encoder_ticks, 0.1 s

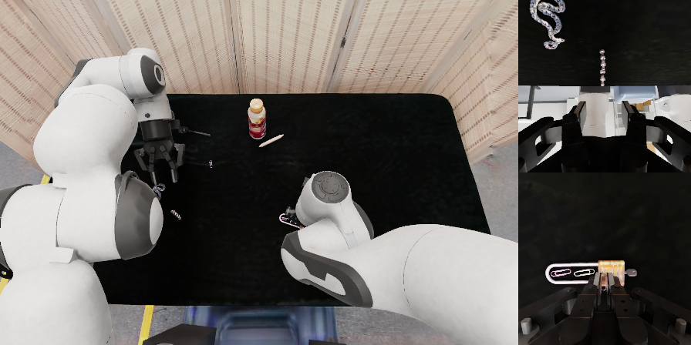R joints -4 15 23 -146 -14 159 0, 420 -90 35, -1 1 -100, -26 -97 -1, 7. L joints 1 50 12 -73 -10 63 -42, 488 313 138, -83 -21 -52, 22 -97 4, 42. Camera 237 12 857, 38 5 -92, 11 -99 -2
1997,2215,2304,384,1892,3857,2053,7,2061,2612,2182,1217,1935,2763,1571,42

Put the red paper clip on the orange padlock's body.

2001,2208,2299,383,1886,3855,2059,0,2061,2612,2182,1217,1935,2763,1571,42
